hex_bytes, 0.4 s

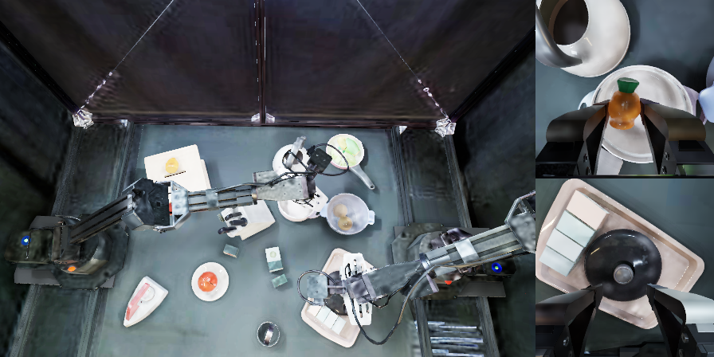R 201 853 47, -1 100 1, 0 -1 100, 47. L 81 859 310, 6 95 31, 83 13 -54, 26. Camera 922, 0 93 38, 100 0 0

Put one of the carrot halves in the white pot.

8008008008008008003B77BC8239578257E6874C15
